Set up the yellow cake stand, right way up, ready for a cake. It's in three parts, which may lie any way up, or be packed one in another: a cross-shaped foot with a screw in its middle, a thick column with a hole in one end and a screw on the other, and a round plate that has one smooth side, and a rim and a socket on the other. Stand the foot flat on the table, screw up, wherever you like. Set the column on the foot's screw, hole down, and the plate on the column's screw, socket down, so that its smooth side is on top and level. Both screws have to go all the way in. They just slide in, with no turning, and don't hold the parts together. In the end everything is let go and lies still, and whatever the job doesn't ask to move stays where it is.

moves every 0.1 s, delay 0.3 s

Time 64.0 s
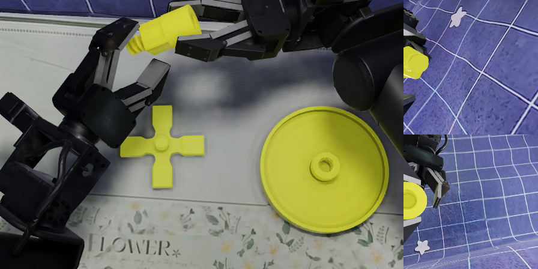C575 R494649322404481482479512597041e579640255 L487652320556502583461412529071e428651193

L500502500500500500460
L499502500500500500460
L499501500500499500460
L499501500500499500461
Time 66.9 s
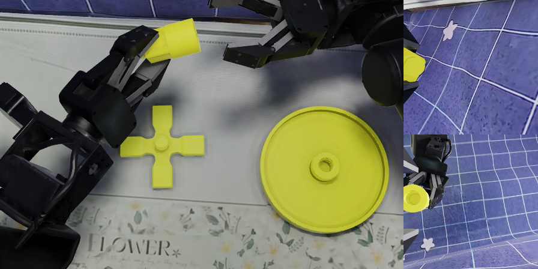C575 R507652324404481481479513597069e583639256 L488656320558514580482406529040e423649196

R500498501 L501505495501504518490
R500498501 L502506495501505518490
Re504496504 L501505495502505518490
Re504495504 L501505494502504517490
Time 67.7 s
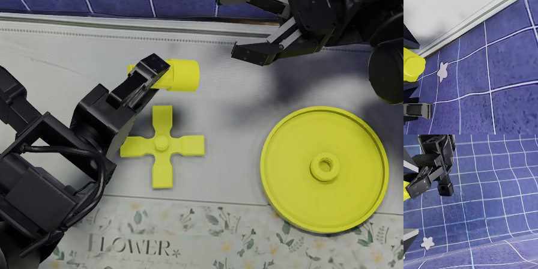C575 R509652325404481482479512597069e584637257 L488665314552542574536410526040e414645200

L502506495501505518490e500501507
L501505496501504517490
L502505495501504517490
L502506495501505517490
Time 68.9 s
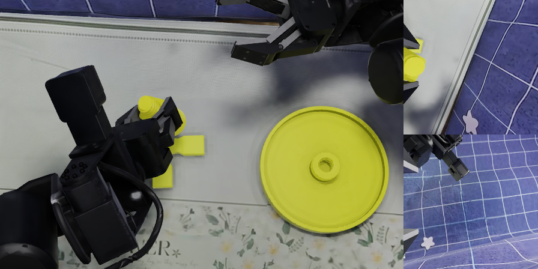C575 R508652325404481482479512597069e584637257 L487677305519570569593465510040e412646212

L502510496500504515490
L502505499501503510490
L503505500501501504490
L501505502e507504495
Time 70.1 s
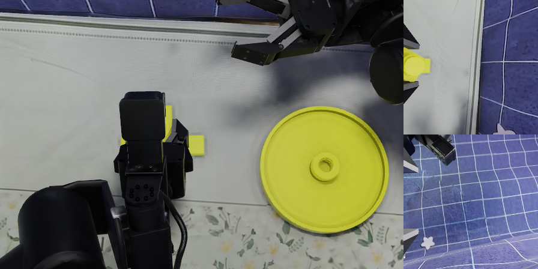C575 R508652325404481482479512597069e585636258 L487687302500571570600499501040e418649215

hold
hold
hold
L500502499501500500490
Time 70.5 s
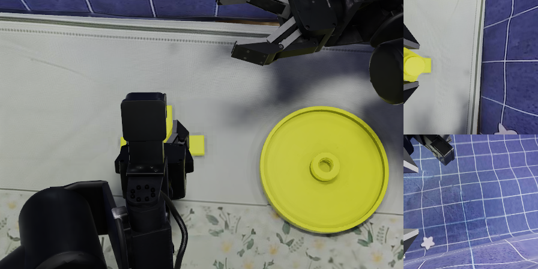C575 R508652325404481482479512597069e585636258 L487688302500571570600499500040e419649215

L500505498
L500508497
L499508498
L499508498
L499508498
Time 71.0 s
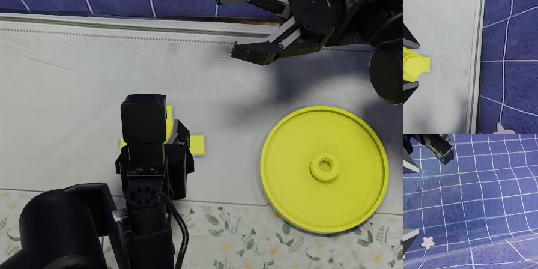C575 R508652325404481482479512597069e585636258 L487688302500570571600499501040e419649214

L499508498
L499507499
L499507498
L499506497
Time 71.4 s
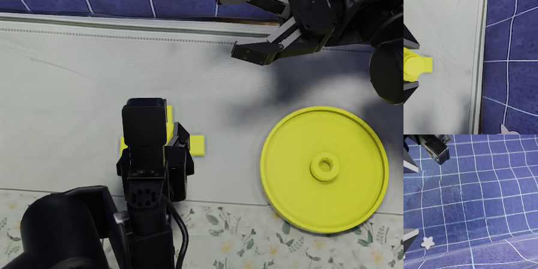C575 R508652325404481482479512597069e585636258 L487690302500570571600499501040e419649213

L499506497
L499506497
L499506497
L499506497
L499506497
L499506497
L499506497
L499506497
L499506497
L499506497
L499506497
L499502497
L499498497
L500494497
L500491499
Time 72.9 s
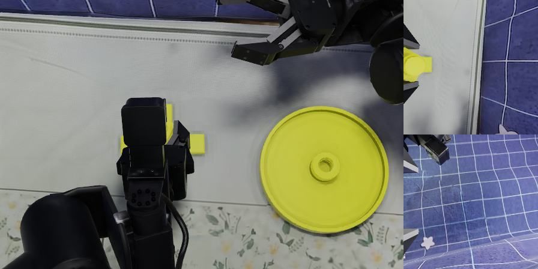C575 R508652325404481482479512597069e585636258 L487690303501570572600498501040e419649213

L499493501
L499497502
L499499501
hold
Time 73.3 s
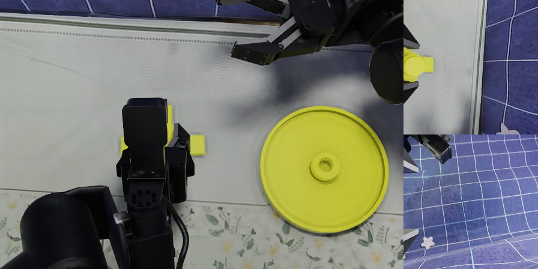C575 R508652325404481482479512597069e585636258 L487689301500571570600499501040e419649213

hold
L498502501502500501490
L498504501
L500507498
L500507498
L500507498
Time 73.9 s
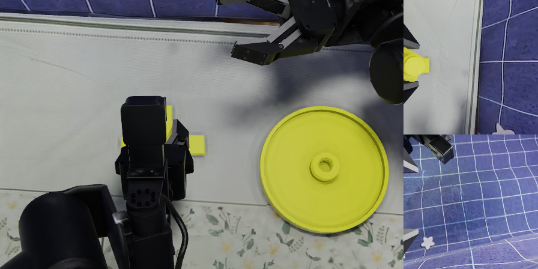C575 R508652325404481482479512597069e585636258 L487688302500569572600499501040e419649213

L500507498
L500507498
L500507498
L500507497
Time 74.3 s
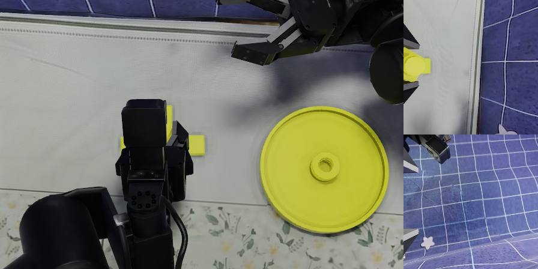C575 R508652325404481482479512597069e585636258 L487690302500569572600500501040e419649213

L500506496
L500506496
L500506496
L500506496
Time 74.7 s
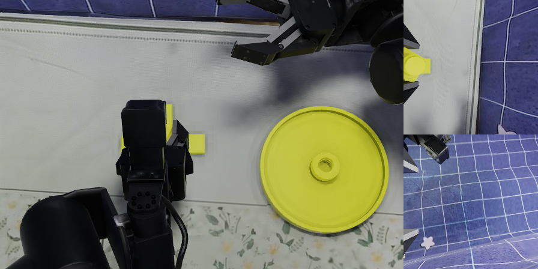C575 R508652325404481482479512597069e585636258 L487690303500568573600499501040e419649213

L500506496
L500506497
L500506497
L500506496
L500506496
L500506497
L500506497
L500506496
L500502496
L500497497
L500494497
L500491499
L500492502
L500495502
L500497502
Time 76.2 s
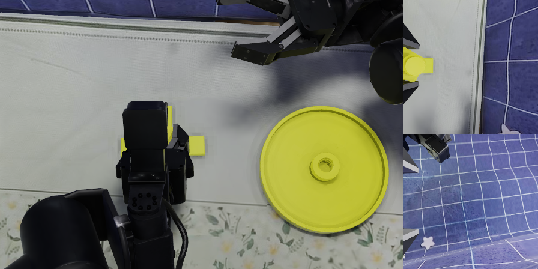C575 R508652325404481482479512597069e585636258 L487690301500570571600500500040e419649213

L500497502
L500497502
L500497502
L500498501
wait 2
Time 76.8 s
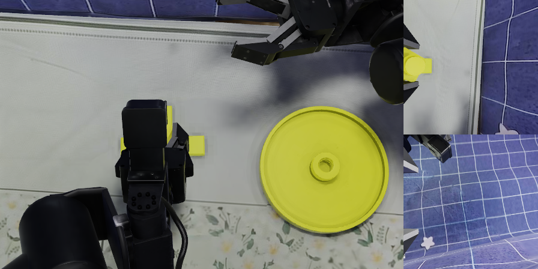C575 R508652325404481482479512597069e585636258 L487689301500570572600500500040e418649213

hold
L500502500
L500504500
L500506499
L501507498
L501508498
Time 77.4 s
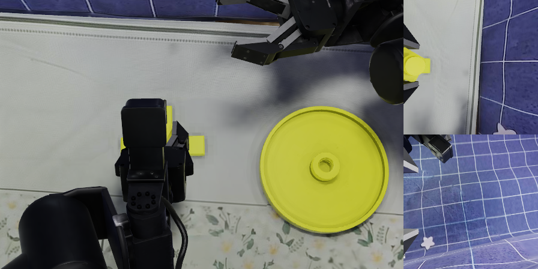C575 R508652325404481482479512597069e585636258 L487688302500569572600500501040e418649213

L501508498
L501508497
L501508497
L501507497
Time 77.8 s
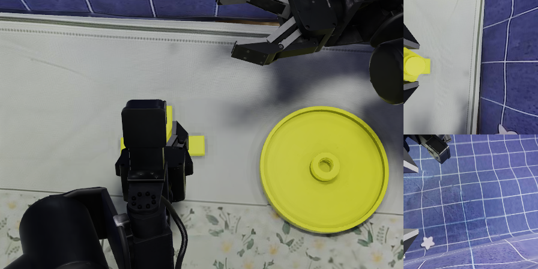C575 R508652325404481482479512597069e585636258 L487690302500569572600500501040e418649213

L501507496
L501507496
L501506496
L501506496
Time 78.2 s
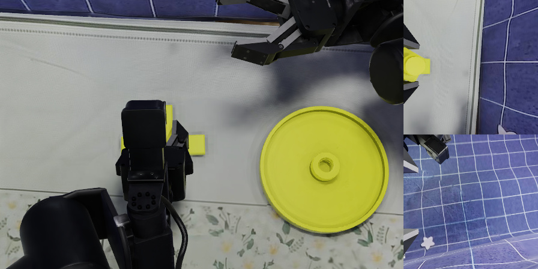C575 R508652325404481482479512597069e585636258 L487690303500568573600499501040e419649213

L501507496
L501506496
L501506496
L501506496
L501506496
L501506496
L501506496
L501506496
L501502496
L501498496
L501494496
L500491499
L500492501
L499496502
L499498502
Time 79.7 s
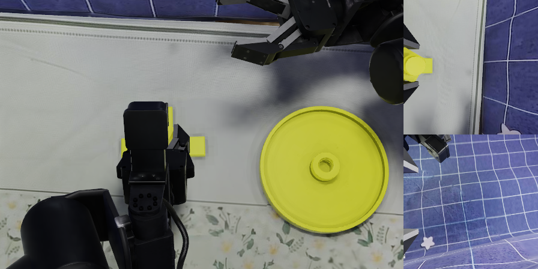C575 R508652325404481482479512597069e585636258 L487690301500570571600500500040e419649213

L499498501
L499498501
L500498501
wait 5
L500502500
L501504499
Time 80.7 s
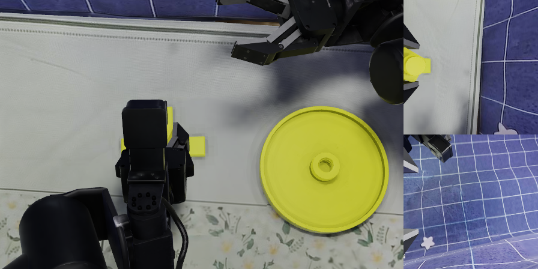C575 R508652325404481482479512597069e585636258 L487688301500570572600500500040e418649213

L501506498
L501508498
L501508498
L501508497
L501508497
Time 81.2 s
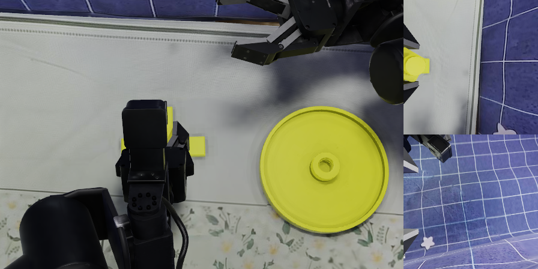C575 R508652325404481482479512597069e585636258 L487689302500569572600500501040e419649213

L501508497
L501507497
L501507496
L501507496
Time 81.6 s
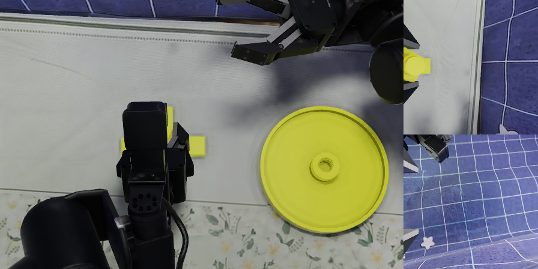C575 R508652325404481482479512597069e585636258 L487690302500569573600499501040e419649213

L501507496
L500507496
L500507496
L501507496
L501506496
L500507496
L500507496
L501506496
L501506496
L500507496
L500502496
L501498496
L501495496
L500492499
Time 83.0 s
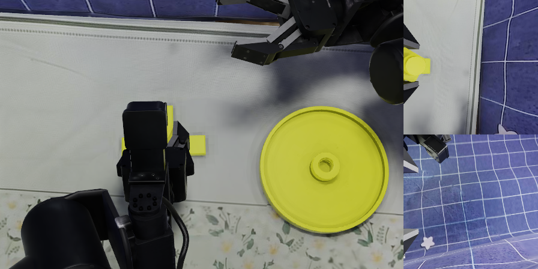C575 R508652325404481482479512597069e585636258 L487690302500568573600499501040e419649213

L500495500
L499498500
hold
hold
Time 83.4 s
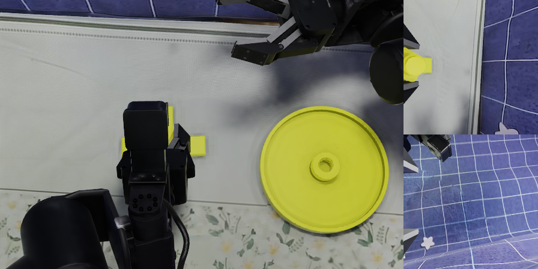C575 R508652325404481482479512597069e585636258 L487689301500570572600499500040e419649213

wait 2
L500503499501500500490
L501505499
L502506497
L501504498
L501502499
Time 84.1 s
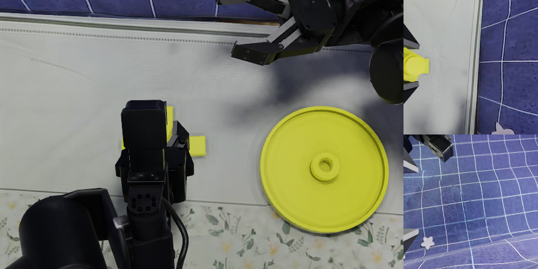C575 R508652325404481482479512597069e585636258 L487688302500568573600499501040e418649213

L501502499
L501502499
L501502499
hold
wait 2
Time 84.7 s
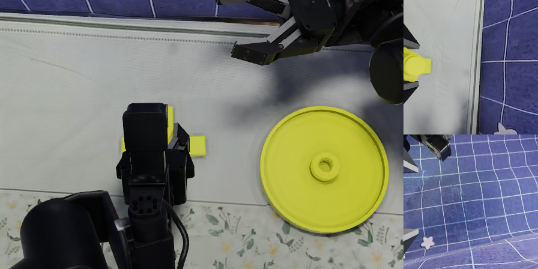C575 R508652325404481482479512597069e585636258 L487689301500569573600500501040e418649212

hold
L500502499
L500503498
L500503498
L500503499
L499503500
L499504500
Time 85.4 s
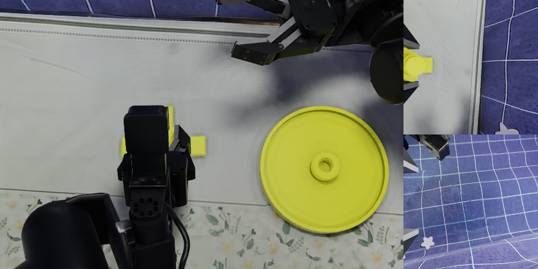C575 R508652325404481482479512597069e585636258 L488690301500569573600499501040e419649212

L499504499
L499505499
L499506498
L499507498
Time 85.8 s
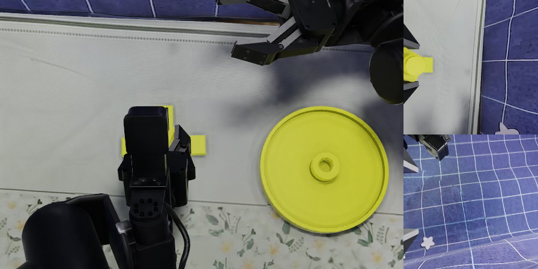C575 R508652325404481482479512597069e585636258 L488690301500568573600499501040e419649212

L499507497
L499507497
L500504498
hold
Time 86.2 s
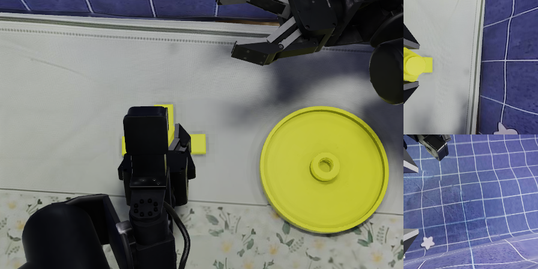C575 R508652325404481482479512597069e585636258 L488691301500568574600499501040e419649212

hold
hold
hold
L500503500
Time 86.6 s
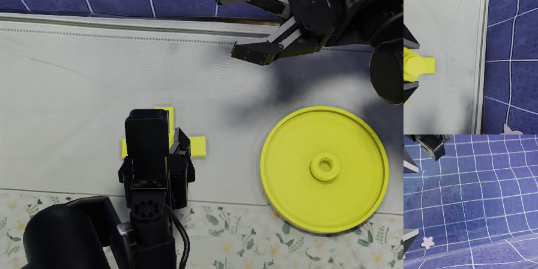C575 R508652325404481482479512597069e585636258 L487692301500569573600499501040e419649211

L500505500
L500506500
L500507500
L500505500
L500502499
hold
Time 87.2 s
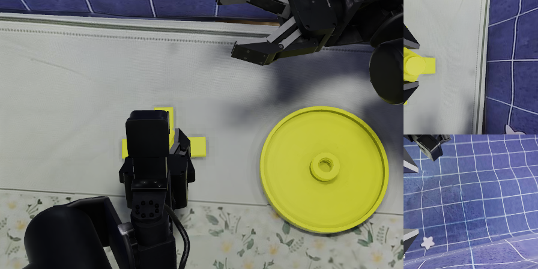C575 R508652325404481482479512597069e585636258 L487694301500569573600500500040e419649211

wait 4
L500501499500500501526
L500501499500500501526
L500501499500500500523
L500499501500500500507
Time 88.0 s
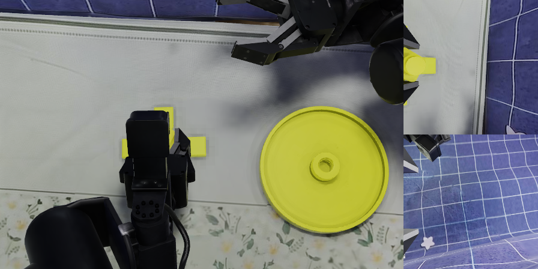C575 R508652325404481482479512597069e585636258 L487695301500568573600500501041e419649211

hold
L499499501
L499498502
L500498502
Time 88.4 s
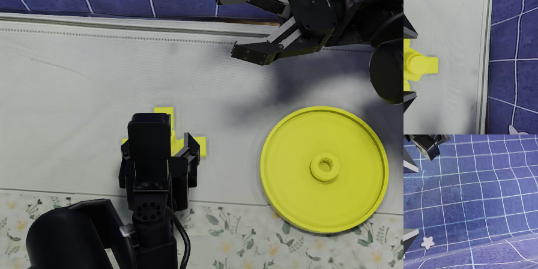C575 R508652325404481482479512597069e585636258 L488695300500569572600500500065e419649211

L500489493
L501480485
L506471475500502500500
L510464469500504500500
L524477477499509499540
